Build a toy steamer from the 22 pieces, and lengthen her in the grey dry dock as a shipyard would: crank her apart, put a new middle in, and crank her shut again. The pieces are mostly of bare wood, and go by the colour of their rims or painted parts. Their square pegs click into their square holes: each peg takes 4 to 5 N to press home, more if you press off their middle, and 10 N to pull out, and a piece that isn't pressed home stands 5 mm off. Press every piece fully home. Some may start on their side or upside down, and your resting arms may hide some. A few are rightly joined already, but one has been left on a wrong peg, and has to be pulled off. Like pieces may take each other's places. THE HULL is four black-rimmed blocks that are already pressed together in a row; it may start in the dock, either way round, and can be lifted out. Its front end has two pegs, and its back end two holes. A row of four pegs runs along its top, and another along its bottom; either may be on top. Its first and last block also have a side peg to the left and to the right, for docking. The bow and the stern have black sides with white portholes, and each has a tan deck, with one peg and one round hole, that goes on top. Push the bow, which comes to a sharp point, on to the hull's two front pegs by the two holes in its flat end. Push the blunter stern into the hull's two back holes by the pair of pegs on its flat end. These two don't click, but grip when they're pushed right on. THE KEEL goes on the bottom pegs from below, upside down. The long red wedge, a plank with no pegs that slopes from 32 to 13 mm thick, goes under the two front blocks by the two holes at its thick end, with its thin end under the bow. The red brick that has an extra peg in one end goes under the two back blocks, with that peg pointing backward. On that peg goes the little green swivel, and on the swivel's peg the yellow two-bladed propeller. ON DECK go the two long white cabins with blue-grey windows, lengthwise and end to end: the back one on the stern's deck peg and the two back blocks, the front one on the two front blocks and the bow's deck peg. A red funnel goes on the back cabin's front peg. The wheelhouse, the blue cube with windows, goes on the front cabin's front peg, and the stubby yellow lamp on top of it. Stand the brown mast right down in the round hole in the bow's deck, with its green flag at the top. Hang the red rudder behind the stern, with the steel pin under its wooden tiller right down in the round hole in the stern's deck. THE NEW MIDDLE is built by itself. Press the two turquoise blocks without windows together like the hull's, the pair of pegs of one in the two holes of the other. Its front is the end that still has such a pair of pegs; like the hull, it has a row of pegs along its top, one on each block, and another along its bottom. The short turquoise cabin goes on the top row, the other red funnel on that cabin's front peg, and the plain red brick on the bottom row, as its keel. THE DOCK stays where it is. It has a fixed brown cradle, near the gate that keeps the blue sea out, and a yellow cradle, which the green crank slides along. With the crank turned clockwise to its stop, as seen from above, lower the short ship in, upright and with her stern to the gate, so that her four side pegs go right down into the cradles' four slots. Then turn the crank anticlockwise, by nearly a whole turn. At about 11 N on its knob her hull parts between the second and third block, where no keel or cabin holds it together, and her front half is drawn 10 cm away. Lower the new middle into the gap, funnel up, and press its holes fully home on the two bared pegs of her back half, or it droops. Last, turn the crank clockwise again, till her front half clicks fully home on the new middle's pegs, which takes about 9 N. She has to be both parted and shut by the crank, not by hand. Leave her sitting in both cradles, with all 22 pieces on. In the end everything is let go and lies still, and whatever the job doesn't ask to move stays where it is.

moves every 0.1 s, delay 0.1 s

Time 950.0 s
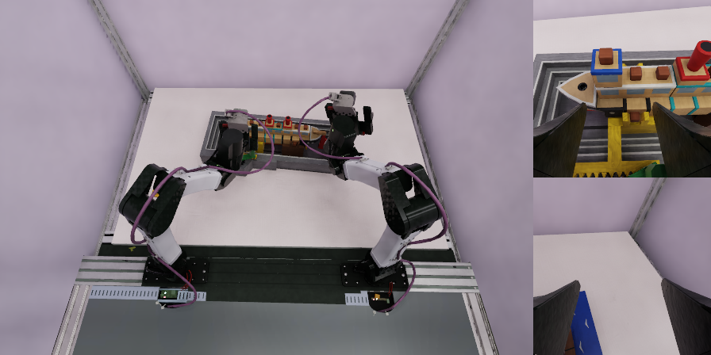C561 R566683410551496586579462451085 L472701408514517597599500486069

L500494500
L499495500
L500495500
L499495500
L499496500
L499495500
L499495500
L499496500
L487493492499500500492
L475490484496500501492
L476490485496500501494
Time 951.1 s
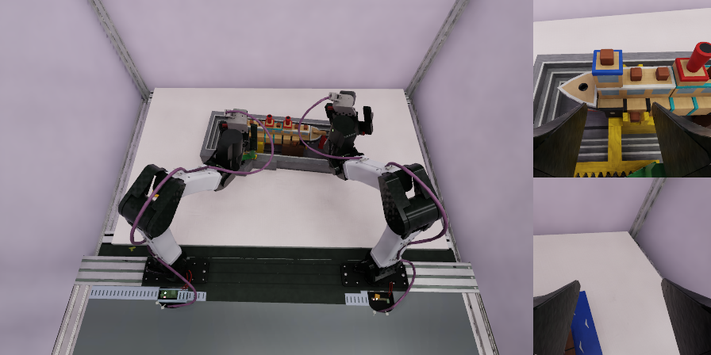C561 R566683410551496586579462451085 L471699406514518597599500486062

L472494483495501501500
L469507481492503502500
L464520475488504504500
L461521473487504503500
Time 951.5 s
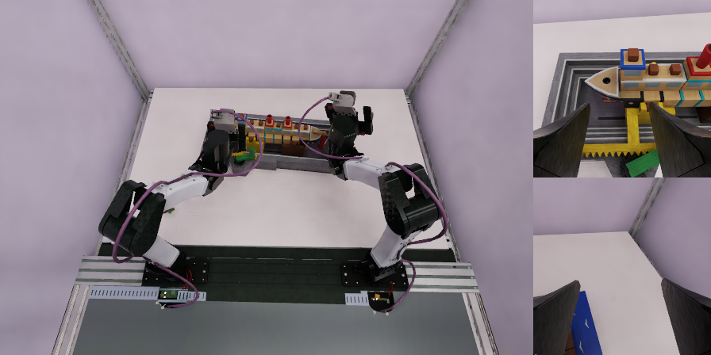C561 R566683410551496586579462451085 L460696401513520597599499487062

L464519473488504503500
L466522473488505503500
L477523479489505503500
L477524479489506503500
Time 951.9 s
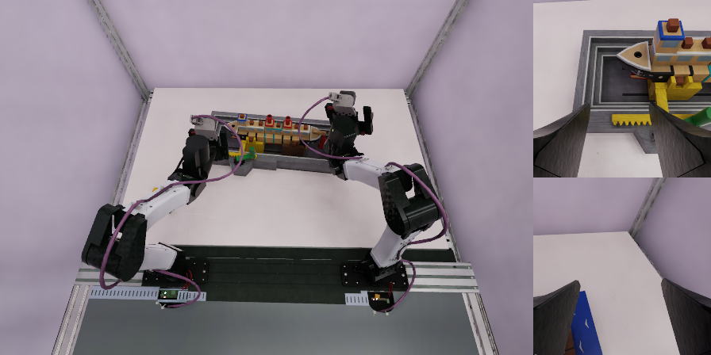C561 R566683410551496586579462451085 L447697394512526596599499488062

L475524477488506503500
L468526473488506504500
L476521478490505503500
L478521478490506503500
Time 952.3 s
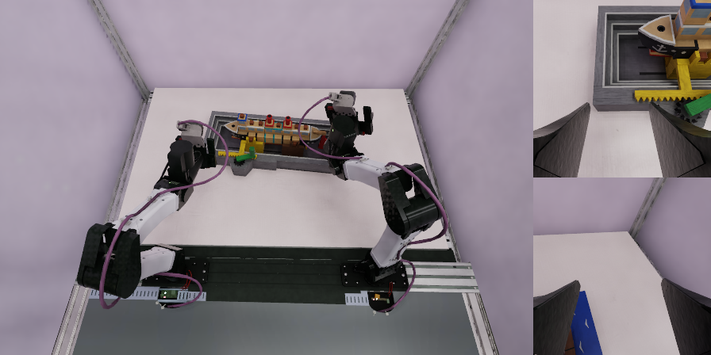C561 R566683410551496586579462451085 L437701388511532594599499488062

L477524476488507503500
L469526472487507503500
L477522477489506502500
L481522477489507502500
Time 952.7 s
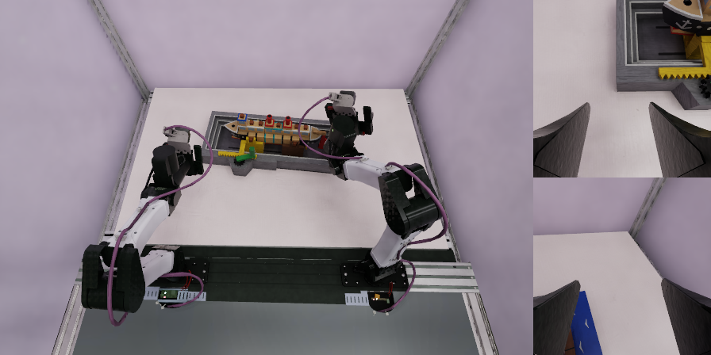C561 R566683410551496586579462451085 L427703383510538592599501489062

L482524475488508502500
L477525472488508502500
L470524470488507501500
L473525469488509501500
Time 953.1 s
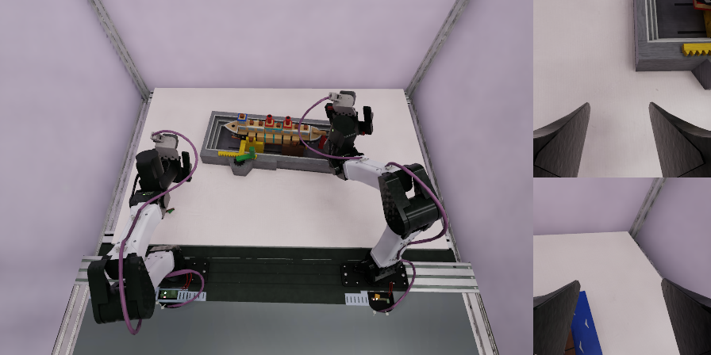C561 R566683410551496586579462451085 L418707377510544589599502488062

L480524472488509500500
L481525471488510499500
L482523471488510499500
L482520474490510499500
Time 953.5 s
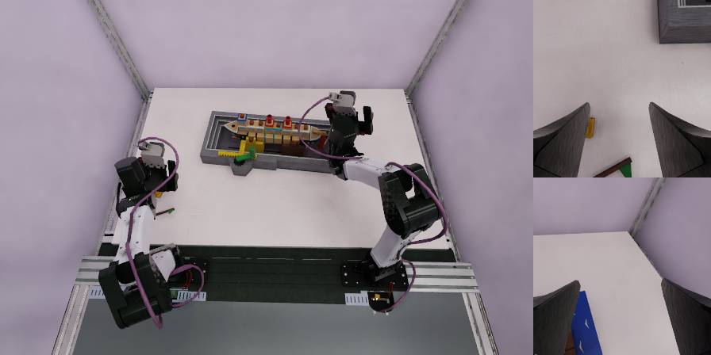C561 R566683410551496586579462451085 L407712369510552585599503487062

L481522475490510498500
L484520478492511498500
L484516481493510498500
L492508489496509498500
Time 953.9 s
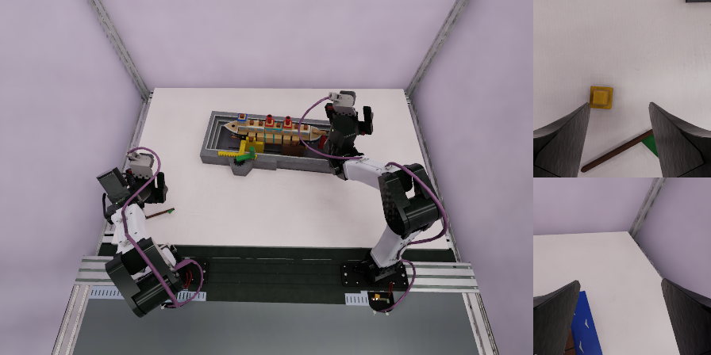C561 R566683410551496586579462451085 L397720361510561579599502486062

L496505493498509498500
L497505495499508498500
L495506494499507497500
L496506495499506496500
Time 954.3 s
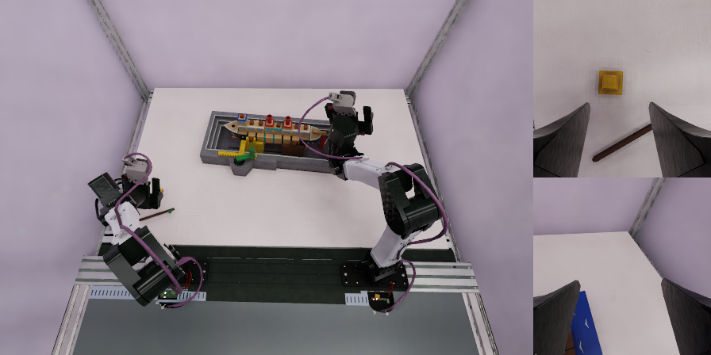C561 R566683410551496586579462451085 L394723358512564576598503483062

L498503497499506496500
L499501498500505496500
L500501499500505496500
L500502499500505496500
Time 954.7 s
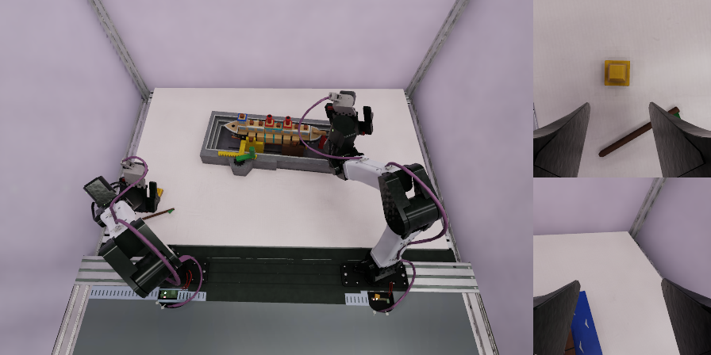C561 R566683410551496586579462451085 L392725357512565575598503481062

L500502499500505496500
L501501500501504495500
L502498501501504495500
L504496502502504495500
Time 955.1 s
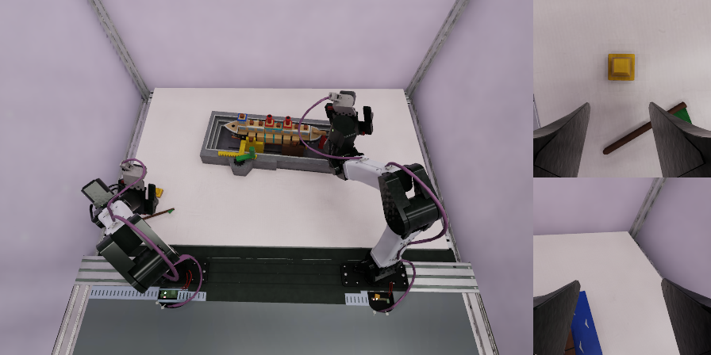C561 R566683410551496586579462451085 L390727356513566574598503480062

L505496503502504495500
L506496502502503495500
L506496502501503495500
L506496502501503494500
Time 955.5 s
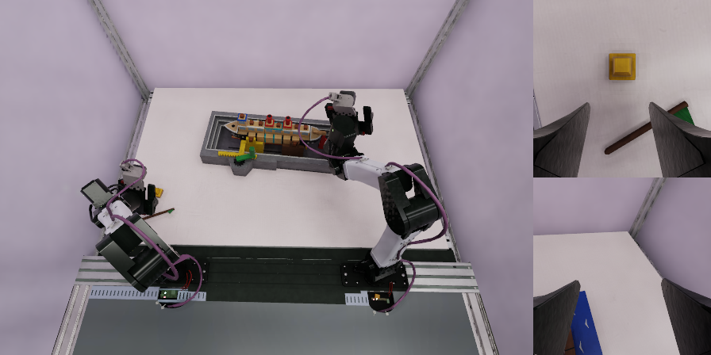C561 R566683410551496586579462451085 L391727356513566574598504479062

L506496502501503494500
L505496502501503495500
L505496503502503495500
L505496503502503495500
L505496503502503495500
L505496503502503495500
L505496503502503495500
L505496502501502495500
L504497501500502496500
L504499500500501497500
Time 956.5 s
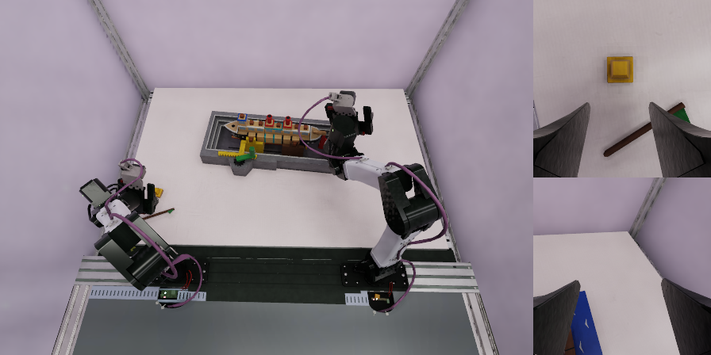C561 R566683410551496586579462451085 L391726357516564575597501478062

L503500499
L502501499
L502501499
L502501499
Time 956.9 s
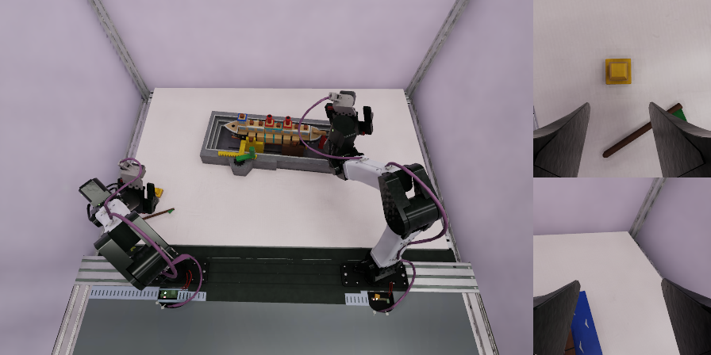C561 R566683410551496586579462451085 L392726357517564575597500477062

L502501499
L502501499
L502501499
L501501499
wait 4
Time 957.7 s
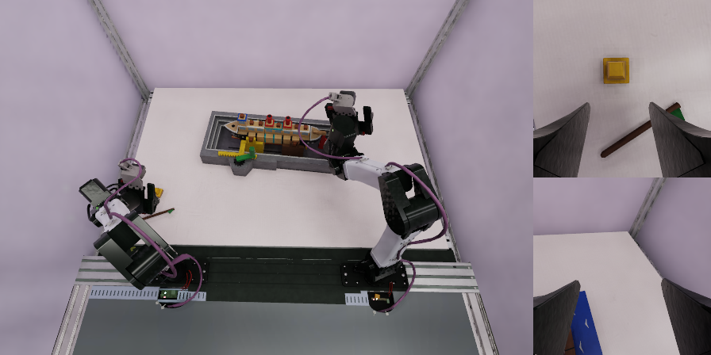C561 R566683410551496586579462451085 L392726356518564574597499477062

hold
L501505507
L502511514
L502515520
L502516521
L499515518500497502500
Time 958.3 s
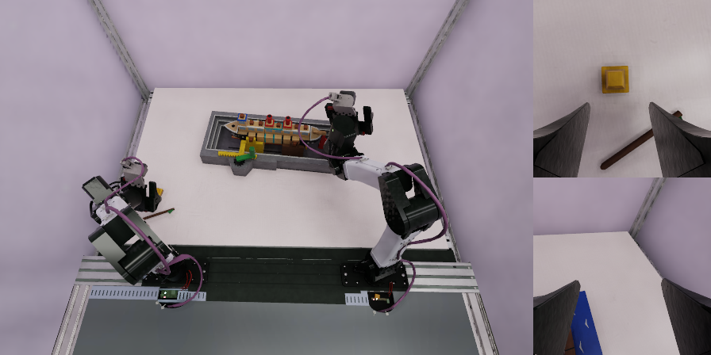C561 R566683410551496586579462451085 L393729361521564574597497474062

L497513512500495503500
L498513508499495503500
L499513505499495502500
L500514505498496501500
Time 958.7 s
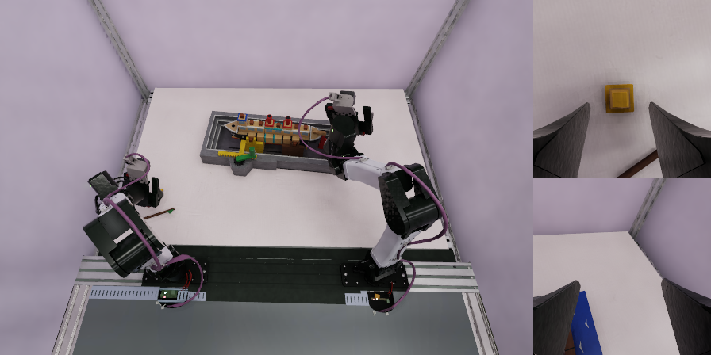C561 R566683410551496586579462451085 L393730365520563575597499475062

L500515504498496501500
L500513502498497501500
L501512501498497502500
L501512501498497502500
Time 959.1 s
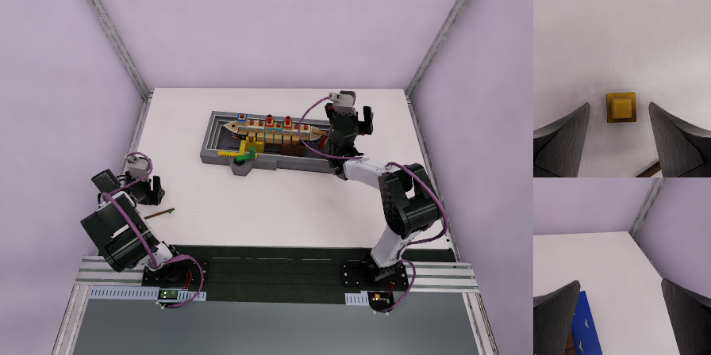C561 R566683410551496586579462451085 L393732367520562576597498476062

L501511500498497502500
L501511498497497501500
L500510496497496501500
L501510496497497501500
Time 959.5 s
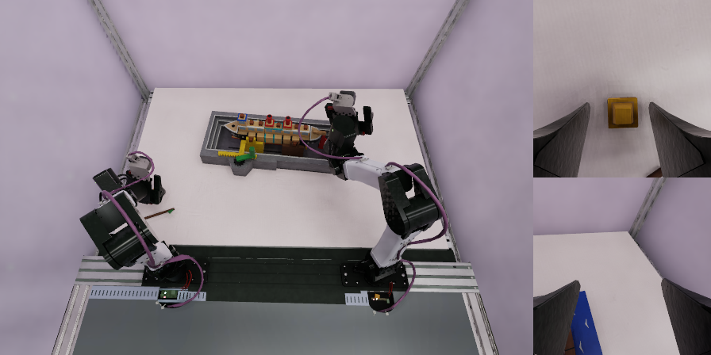C561 R566683410551496586579462451085 L393733368519562576597499476062

L501509496498497502500
L501509496498497502500
L501509496498497501500
L501509496497497501500
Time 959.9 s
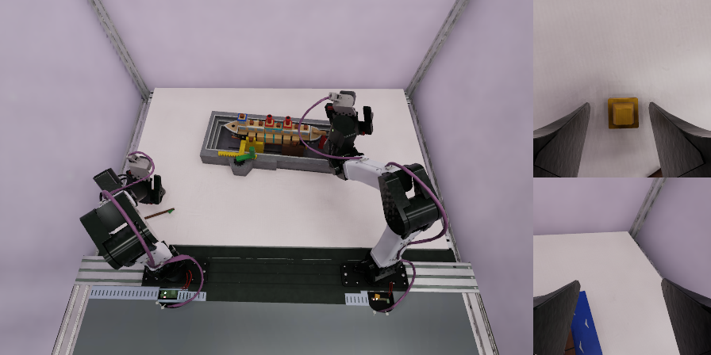C561 R566683410551496586579462451085 L393733368519562576597499476061

L501508496497497501500
L501508496497497501500
L501508496498498501500
L501508496498498501500
L501508496498498501500
L501508496498498501500
L501508496498498501500
L501508496498498501500
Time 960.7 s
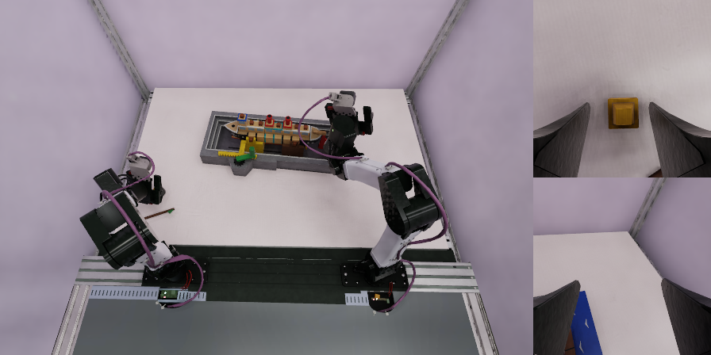C561 R566683410551496586579462451085 L393733368518563576597499477061

L501506497498498501500
L500503499
hold
hold
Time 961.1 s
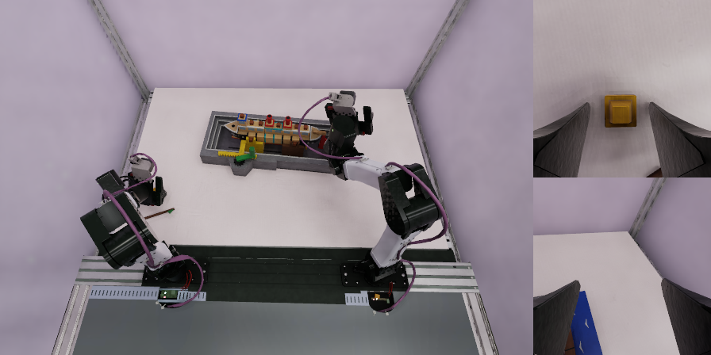C561 R566683410551496586579462451085 L393735367517564575598499478061

hold
hold
hold
hold
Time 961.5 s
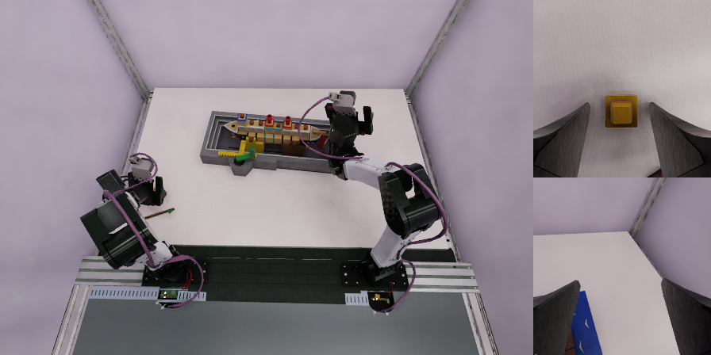C561 R566683410551496586579462451085 L393735367517564575598500479061

hold
L500500499500500500460
L500500499500500500460
L500500499500500500460
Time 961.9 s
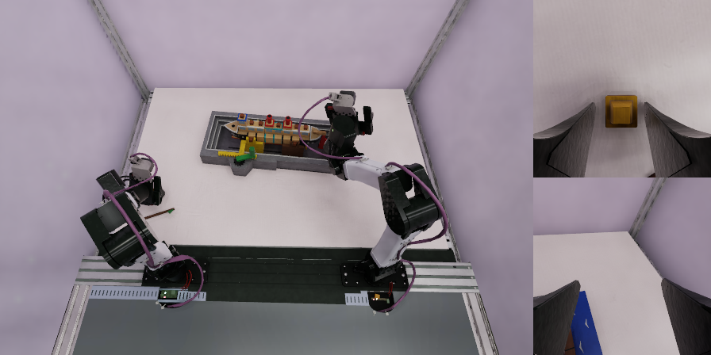C561 R566683410551496586579462451085 L393735367517564575598500479030

L500500499499500500470
L500500499500500500470
L500500499500500500470
hold
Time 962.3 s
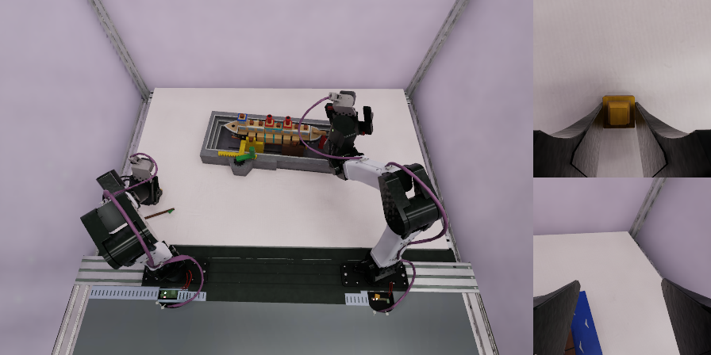C561 R566683410551496586579462451085 L393735367517564575598500479031

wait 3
L500494499
L500487500
L502475501
L502463504
L510452513499500501490
L519447521498500501490
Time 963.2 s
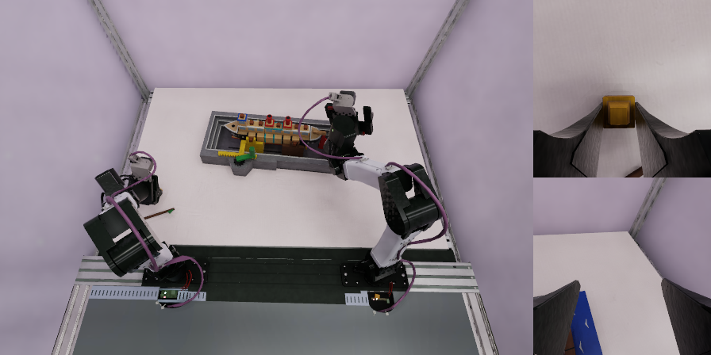C561 R566683410551496586579462451085 L394728367516564575598500479031

L535450527495499500490
L543455529493497499490
L540463527492495499490
L532467524494493500490
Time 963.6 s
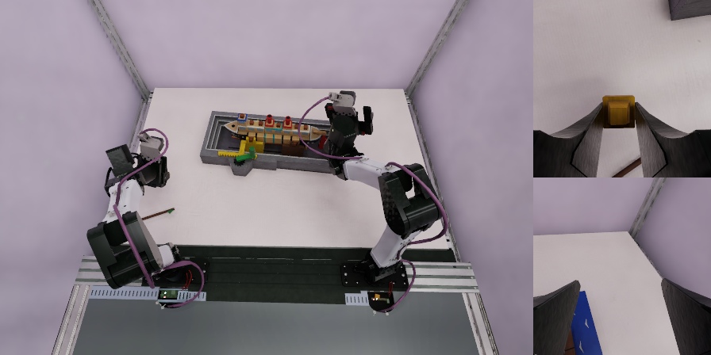C561 R566683410551496586579462451085 L409715377520567572596501472031

L524471522494491500490
L514481516495492500490
L516480518496492500490
L519479520497493501490
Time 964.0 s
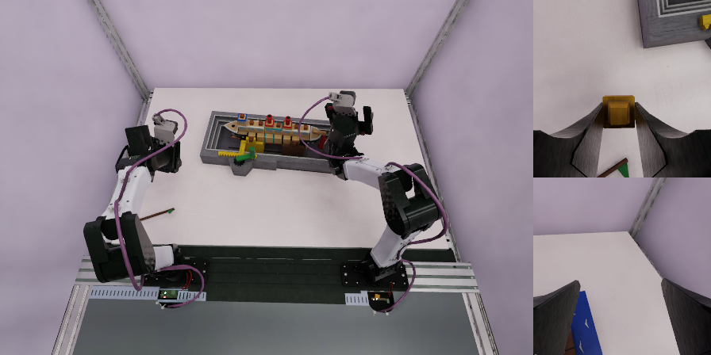C561 R566683410551496586579462451085 L417709382518570569597500475031

L525473525498494501490
L521475523500496501490
L519476522501494501490
L520477522500494501490
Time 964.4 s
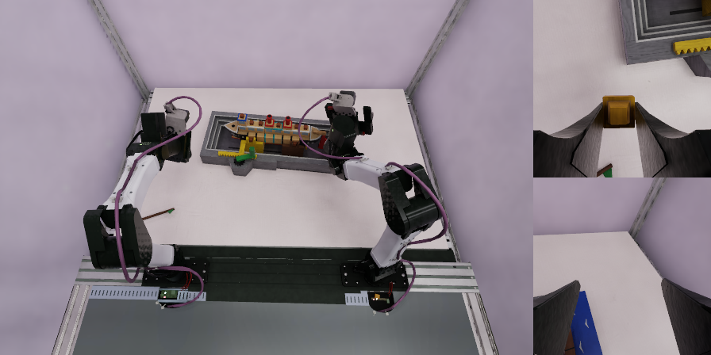C561 R566683410551496586579462451085 L426704388517572568597500476031

L526474527500494502490
L522477524501495501490
L520478523502494501490
L520479522502494501490
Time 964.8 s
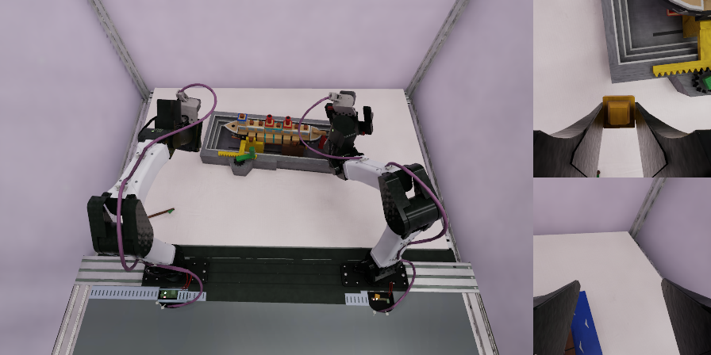C561 R566683410551496586579462451085 L435699394515572567597501477031

L526475528502494501490
L523478524503495501490
L523479524503495500490
L522480524503494500490
